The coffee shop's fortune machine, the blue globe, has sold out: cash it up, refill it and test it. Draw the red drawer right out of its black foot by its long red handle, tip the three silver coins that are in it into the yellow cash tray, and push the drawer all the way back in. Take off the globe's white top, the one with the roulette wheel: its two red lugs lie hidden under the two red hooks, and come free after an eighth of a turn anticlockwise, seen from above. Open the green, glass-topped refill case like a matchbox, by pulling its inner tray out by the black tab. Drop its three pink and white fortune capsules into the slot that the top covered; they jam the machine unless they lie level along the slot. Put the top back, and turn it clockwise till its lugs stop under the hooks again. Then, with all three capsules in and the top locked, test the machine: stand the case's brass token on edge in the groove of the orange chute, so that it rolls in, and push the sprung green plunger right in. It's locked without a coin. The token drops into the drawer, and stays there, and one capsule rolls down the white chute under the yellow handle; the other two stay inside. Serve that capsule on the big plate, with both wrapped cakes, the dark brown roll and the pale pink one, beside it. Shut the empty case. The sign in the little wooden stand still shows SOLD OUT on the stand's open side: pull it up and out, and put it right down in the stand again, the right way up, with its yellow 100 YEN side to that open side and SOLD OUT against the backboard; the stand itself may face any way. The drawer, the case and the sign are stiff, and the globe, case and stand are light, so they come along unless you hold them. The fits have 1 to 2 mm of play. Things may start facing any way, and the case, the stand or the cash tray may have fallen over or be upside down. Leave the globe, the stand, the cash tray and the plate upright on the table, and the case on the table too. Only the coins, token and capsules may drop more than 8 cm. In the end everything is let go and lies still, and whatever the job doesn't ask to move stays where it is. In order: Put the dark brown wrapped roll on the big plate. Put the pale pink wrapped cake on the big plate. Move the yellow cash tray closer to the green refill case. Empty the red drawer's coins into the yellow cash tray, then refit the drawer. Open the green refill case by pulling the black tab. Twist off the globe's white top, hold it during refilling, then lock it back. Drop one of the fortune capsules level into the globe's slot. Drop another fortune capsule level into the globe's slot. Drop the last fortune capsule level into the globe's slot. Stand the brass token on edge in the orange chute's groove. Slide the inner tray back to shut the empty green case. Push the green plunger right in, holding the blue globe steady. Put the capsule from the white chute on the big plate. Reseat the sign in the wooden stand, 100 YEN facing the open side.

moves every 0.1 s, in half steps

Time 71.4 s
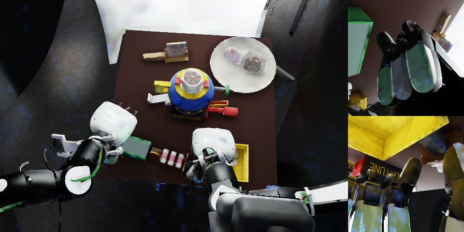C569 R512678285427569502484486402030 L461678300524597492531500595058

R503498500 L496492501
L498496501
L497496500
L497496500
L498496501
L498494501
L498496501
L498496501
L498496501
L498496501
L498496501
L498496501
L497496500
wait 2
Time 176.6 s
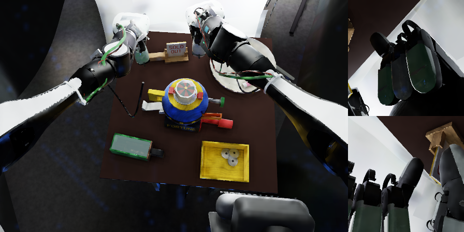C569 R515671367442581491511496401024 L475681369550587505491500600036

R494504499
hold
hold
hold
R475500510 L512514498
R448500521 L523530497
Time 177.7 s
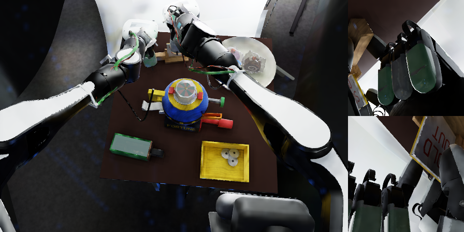C569 R500675371443581490511496401020 L480688369550586504492500600015

R487510497500498500474 L498502501500500500488
R498502501500500500486 L497502500500500500488
L497502500500500500488
hold
R504498502
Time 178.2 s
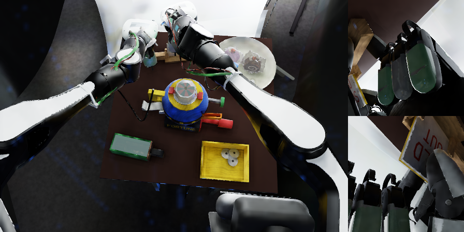C569 R499676370443581489511495401004 L480688369550586505492499600015

R504484502
R503470500
R503458503
R499456506 L496502501
R499462506 L496502501
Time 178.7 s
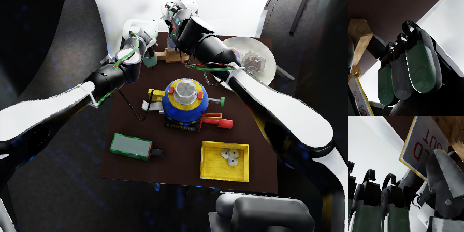C569 R499670371443582490511495401004 L481687369551586504492499600015

R501476502
R502482499
R502484499
R500480500
R500480500
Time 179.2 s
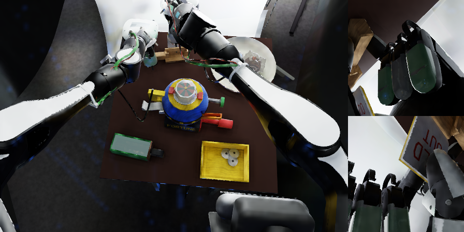C569 R500666370443582490511495401004 L481688369551586504492499600015

R500482500
R500486500
R501492502
R500496500
hold
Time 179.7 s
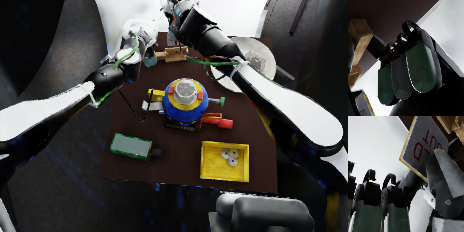C569 R500664371443582490511495401004 L481688369551586504492500600015

hold
R500484500510486502500 L483486488501510502490
R499472498519474505500 L468472477501520502490
R503466497523472507500 L452456469503526500490
R513468497521474507500 L442444470504528499490
R517476499517480505500 L447448476506522501490
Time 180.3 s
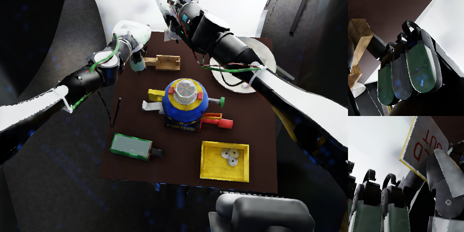C569 R498658370442581490530511405004 L473683362548587496510499599015

R514474499515484509500 L444450478506520501490
R510472497513484510500 L443450471505522503490
R507470497512482511500 L444450468505522503490
R507462497512480521500 L436458472504526505490
R509452495511478530500 L430468474502534509490
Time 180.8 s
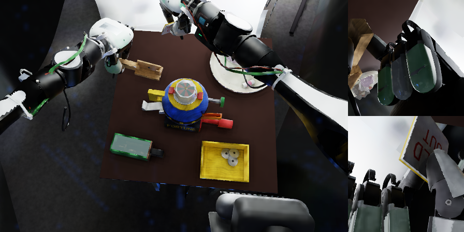C569 R497650369433573488542525413004 L460675355542590488532498595015

R513450494513474526500 L440480479499538508490
R515450493513474523500 L453488484497536505490
R511454488517470515500 L467496488494536502490
R507458487518468506500 L477502488494538502490
R505466483519468498500 L487504487493540501490
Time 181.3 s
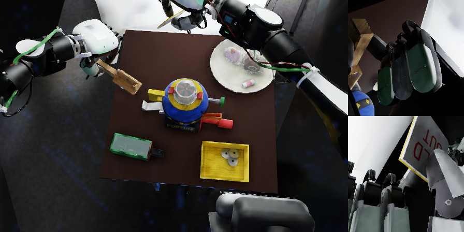C569 R498639365428566478559541430004 L449674352530592474560503580015

R502472480521466494500 L499506486493542498490
R499478473517464492500 L509508485495542497490
R497480471514464489500 L514510486493540495490
R496484470512464486500 L520510487494542492490
R494486467509464485500 L523510487494542492490
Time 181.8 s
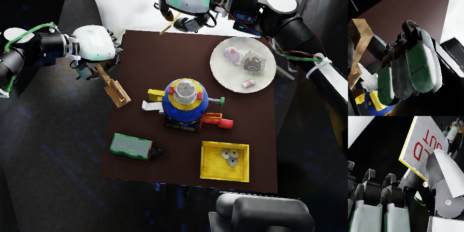C569 R498635358443575467580541456004 L447676348519590462583505555015

R487492462507462484500 L529512485495542491490
R486494460505464483500 L535514482495542491490
R486496460502464480500 L545518476494542489490
R485494458501464479500 L554522475494540489490
R483494460501466476500 L561530471493534488490
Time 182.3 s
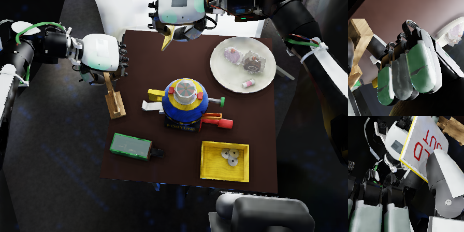C569 R497635349469584455595526483004 L452680344511589455596501526015

R483494460500466474500 L565536469491530489490
R481496461497468474500 L551540474492520493490
R481496461497470474500 L539540484495510497490
R480496462496472473500 L525524490497506497528
R479494461493472469500 L518508493497504497528
